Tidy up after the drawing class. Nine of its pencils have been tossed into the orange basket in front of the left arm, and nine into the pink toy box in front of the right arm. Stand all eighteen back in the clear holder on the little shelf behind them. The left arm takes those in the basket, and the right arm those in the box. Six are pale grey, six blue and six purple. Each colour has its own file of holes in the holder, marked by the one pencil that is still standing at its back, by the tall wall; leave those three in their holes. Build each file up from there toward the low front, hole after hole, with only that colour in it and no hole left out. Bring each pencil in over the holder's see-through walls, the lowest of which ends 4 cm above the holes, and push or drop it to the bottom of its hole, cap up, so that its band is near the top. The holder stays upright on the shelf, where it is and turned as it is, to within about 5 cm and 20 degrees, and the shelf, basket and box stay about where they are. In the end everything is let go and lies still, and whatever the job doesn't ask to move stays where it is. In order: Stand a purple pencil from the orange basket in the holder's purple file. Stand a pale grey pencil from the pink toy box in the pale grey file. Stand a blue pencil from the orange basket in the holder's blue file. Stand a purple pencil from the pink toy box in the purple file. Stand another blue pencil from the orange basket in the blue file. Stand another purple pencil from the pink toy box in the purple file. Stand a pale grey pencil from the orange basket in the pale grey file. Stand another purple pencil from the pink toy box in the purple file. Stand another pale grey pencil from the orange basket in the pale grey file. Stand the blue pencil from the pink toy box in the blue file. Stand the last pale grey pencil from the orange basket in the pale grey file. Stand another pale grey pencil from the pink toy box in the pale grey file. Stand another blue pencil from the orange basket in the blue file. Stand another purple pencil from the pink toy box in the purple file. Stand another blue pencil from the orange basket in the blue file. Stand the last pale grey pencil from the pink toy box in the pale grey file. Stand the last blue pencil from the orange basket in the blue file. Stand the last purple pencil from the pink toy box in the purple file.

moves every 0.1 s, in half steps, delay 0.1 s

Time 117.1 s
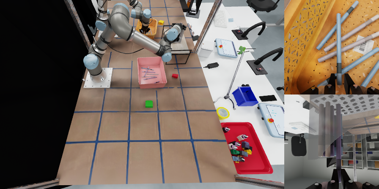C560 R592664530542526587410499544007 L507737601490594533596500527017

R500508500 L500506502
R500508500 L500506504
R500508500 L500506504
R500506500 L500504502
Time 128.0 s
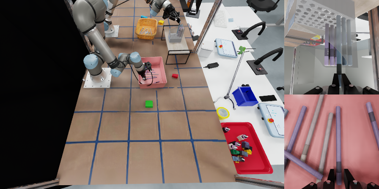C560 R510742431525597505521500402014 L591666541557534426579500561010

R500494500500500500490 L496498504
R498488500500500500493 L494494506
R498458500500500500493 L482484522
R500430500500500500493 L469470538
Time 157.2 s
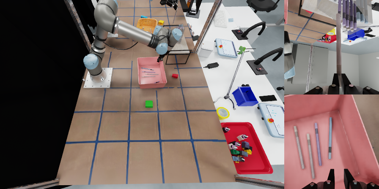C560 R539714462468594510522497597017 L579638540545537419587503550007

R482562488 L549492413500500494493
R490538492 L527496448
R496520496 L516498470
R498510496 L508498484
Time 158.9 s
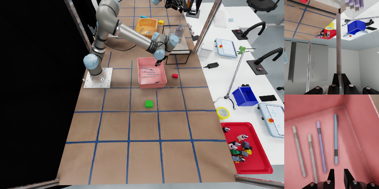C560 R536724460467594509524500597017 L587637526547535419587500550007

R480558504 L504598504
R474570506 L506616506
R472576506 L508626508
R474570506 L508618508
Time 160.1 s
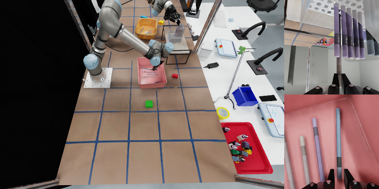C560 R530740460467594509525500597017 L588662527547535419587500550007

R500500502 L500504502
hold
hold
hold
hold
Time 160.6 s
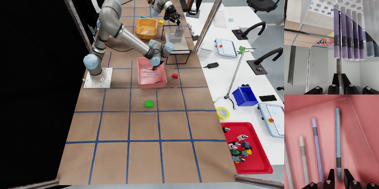C560 R530740461467594509524500597017 L588663527547535419587500550007

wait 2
R500502500 L500500500
R498504502 L500502500
hold
R498504502 L500504500
R496506502 L500506500
R496506500 L500508500
R496508500 L500508500
R496508500 L500508500
R498508500 L500508500
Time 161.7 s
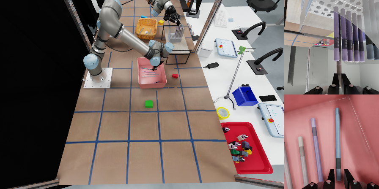C560 R530741461467594509524500597017 L588664527547535419587500550007

R498506500 L500506500
R498506500 L500506500
R498506500 L500508500
R498506500 L500508500
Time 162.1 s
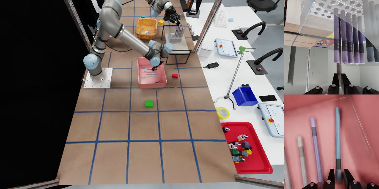C560 R529741461467594509524500597017 L588665527547535419587500550007

R498504500 L500506500
hold
hold
hold
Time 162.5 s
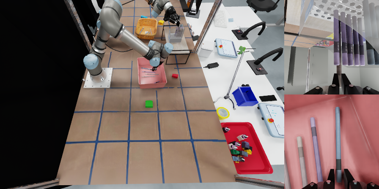C560 R529742461467594509524500597017 L588666527547535419587500550007

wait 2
R500498500
R500496500
R500494498
R500492498
R500490498
R500490498
R502492498
R502492498
R502494498
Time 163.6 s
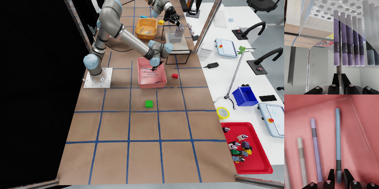C560 R529741461467594509524500597017 L588666527547535419587500550007

R502494498
R502496498
R502496498
hold
hold
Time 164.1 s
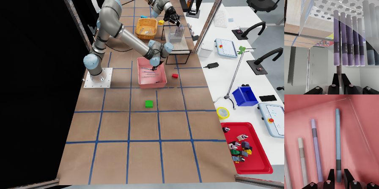C560 R529741461467594509524500597017 L588666527547535419587500550007

hold
hold
hold
L500500500500500500514
L500500500500500500510
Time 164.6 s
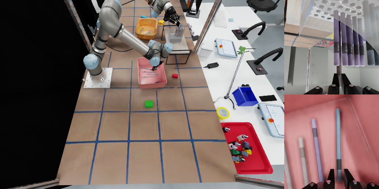C560 R529741461467594509524500597017 L588666527547535419587500550007

L500500500500500500510
L500500500500500500510
L498496504
L496494508
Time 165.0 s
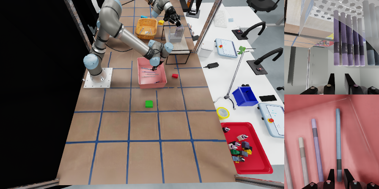C560 R529741461467594509524500597017 L588666527547535419587500550017

L480480532
L467466554
L443460599498498506500
L424458637496496514500
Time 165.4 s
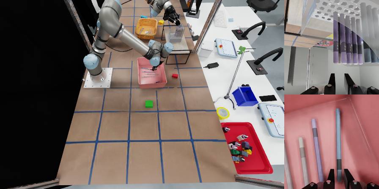C560 R529741461467594509524500597017 L586664531547535419587500550017

L408470667493486538500
L397484685487478562500
L395500685483464590500
L396514679480454610500
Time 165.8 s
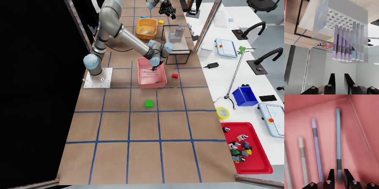C560 R529741461467594509524500597017 L576660550545539420583513554017

L400526671478442622500
L402536665478434630500
L404544661480426632500
L406550659482420632500
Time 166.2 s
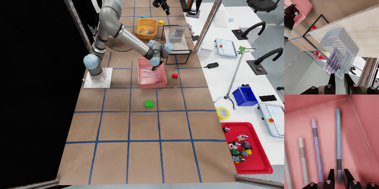C560 R529741461467594509524500597017 L565663571540554425553553566017

L408556657486412630500
L412560655490408626500
L414566653494402622500
L416572651498396618500
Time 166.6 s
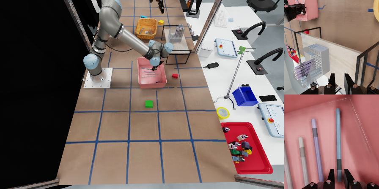C560 R529741461467594509524500597017 L555670590530569434492571570017

L418578649502392614500
L418584647506386610500
L420592645511382604500
L422598643515380598500
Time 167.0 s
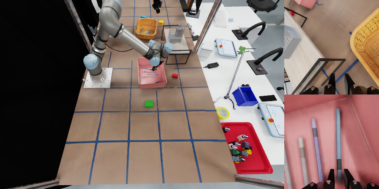C560 R529741461467594509524500597017 L545680608520581446433552553017

L422618643517384588500
L424634643519388580500
L430656633517410562500
L436674623515430546500
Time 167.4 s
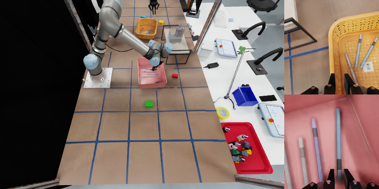C560 R529741461467594509524500597017 L536693625510591459402517514017

L449668595510454530500
L461658569506472518500
L475620542504484508500
L484586524502492504500
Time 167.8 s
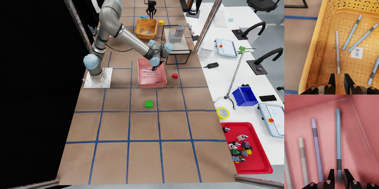C560 R529741461467594509524500597017 L529713638505594465400502491017

L492554512
L496530506
L498516504
L498508502
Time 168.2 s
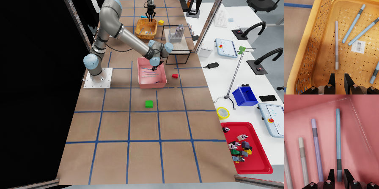C560 R529741461467594509524500597017 L528721640505594466401501489017

L500504502
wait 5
L500502498
L500506498
L500524492
L500540486
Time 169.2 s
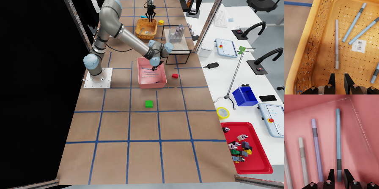C560 R529741461467594509524500597017 L528722640505594466401501488017

L502562476
L504580470
L504582468
L504582468
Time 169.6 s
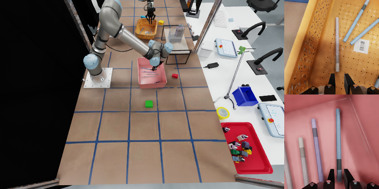C560 R529741461467594509524500597017 L528729638505594466401501488017

L502564474
L502546478
L500528486
L500516490
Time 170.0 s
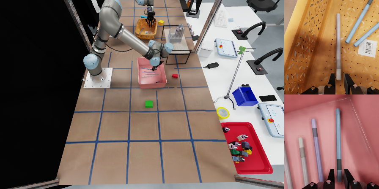C560 R529741461467594509524500597017 L529737635505594466401501488017

L500508492
L500504494
L500502496
hold
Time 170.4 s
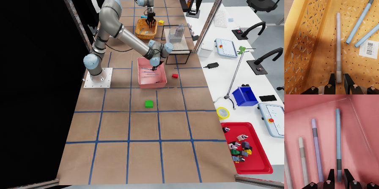C560 R529741461467594509524500597017 L529738635505594466401501488017

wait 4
R502502500 L500500498
R502502502 L502502496
R502502502
R502504502 L502504496
R502504500 L500506498
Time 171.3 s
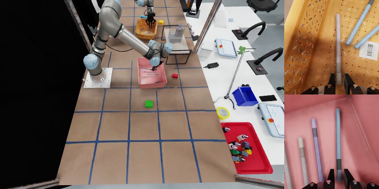C560 R529741461467594509524500597017 L529739634504594466401501489017

R502504500 L500506498
R502504500 L500506498
R500504500 L500508498
L500508498
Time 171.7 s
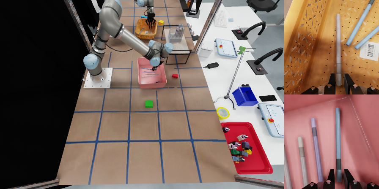C560 R529741461467594509524500597017 L529739634504594466401501489017

L500506498
R498502500 L500506498
R496504500 L502506498
R496504500 L502506498
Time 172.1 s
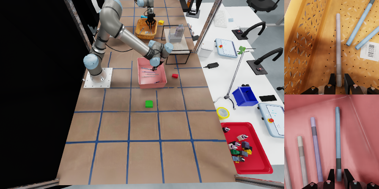C560 R530741461467594509524500597017 L529740633504594466401501489017

L502504498
L500504500
hold
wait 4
R500500500500498500483
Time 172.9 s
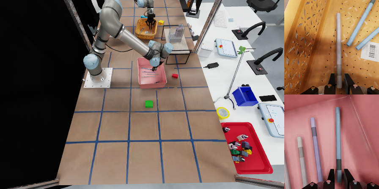C560 R529742461467594509524500597017 L529741633504594466401501489017

R500500500500498500483
R500500500500500500483
hold
R500490500498500500489
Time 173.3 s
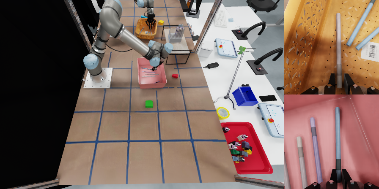C560 R529742461467594509524499597009 L529741633504594466401501488017

R500484500498500500493
R500452500498500500493
R502422500500500500493
R508370508502498500493
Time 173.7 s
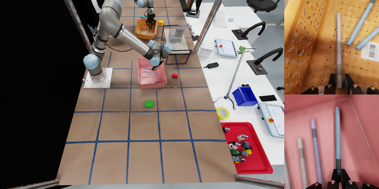C560 R529740461467594508524500597007 L529741633505594466401501488017

R514330516504496498493
R526298534516488492493
R535278548528478486493
R545274563548462471493
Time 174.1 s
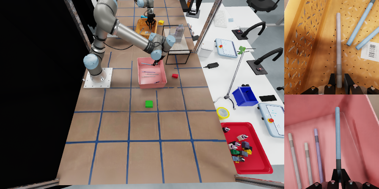C560 R531723463467594510522497597007 L529741633504594466401501488017

R553276575563450461493
R559284585575440447493
R565292591581434437493
R571300597581432427493
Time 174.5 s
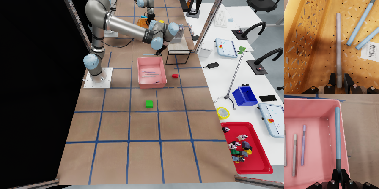C560 R537697472477593528502472596007 L529741633504594466401500488017

R575306603579430417493
R582312609575434409493
R586316613571436401493
R592324619565442395493
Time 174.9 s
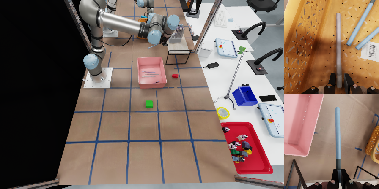C560 R546674485494584554463448577007 L529741633504594466401500488017

R594328625560446389493
R598338631554454383493
R600348639550458381493
R606360653542466385493
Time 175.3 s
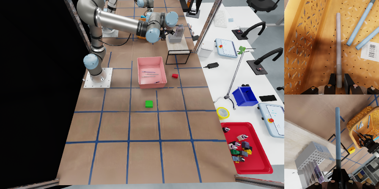C560 R558654499514565575426456551007 L529741633504594466401500488017

R610372662537472391493
R616398672527480414493
R618420680521488434493
R608452667513492458493
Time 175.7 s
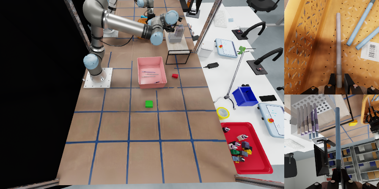C560 R572639518528542586408487536007 L529741633504594466401500488017

R596480649508496474493
R570496611504498486493
R549506577502500494493
R531506546
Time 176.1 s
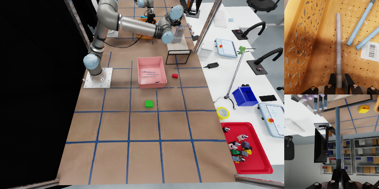C560 R584636536531534588406499534007 L529741633504594466401500488017

R516502526
R508500512
R504498506
R502498502
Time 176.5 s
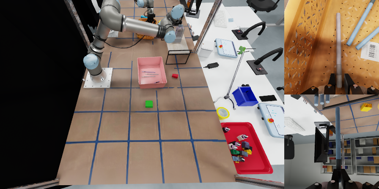C560 R587636540532534589406499534007 L529741633504594466401500488017

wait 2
R502502500
R500506500
R502524500
R502542500
R502572500
R504598500
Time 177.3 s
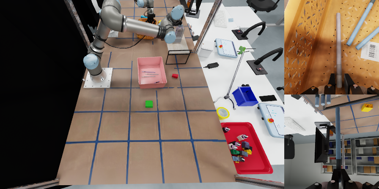C560 R587638541532534589406500534007 L529741633504594466401501488017

R506616500
R508626500
R506618500
R504606498
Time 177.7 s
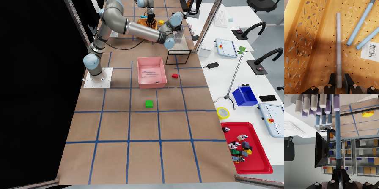C560 R588651541532534589406500534007 L529741633504594466401501488017

R502580498
R500556498
R500534498
R500520498
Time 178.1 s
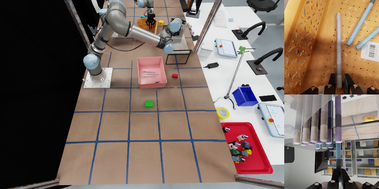C560 R588661541532534589406500534007 L529741633504594466401501488017

R500512498
R500508498
R498504498
hold
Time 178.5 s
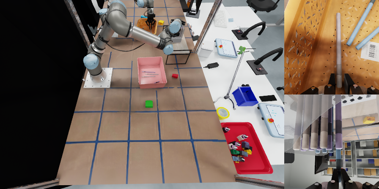C560 R589663541532534589406500534007 L529741633504594466401501488017

hold
hold
hold
hold
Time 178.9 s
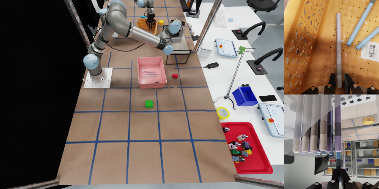C560 R588663541532534589406499534007 L529741633504594466401501488017

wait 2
R500498500
R500500498
R500502498
R500504498
R500508498
R500508500
R500510500
R500512500
R500512500
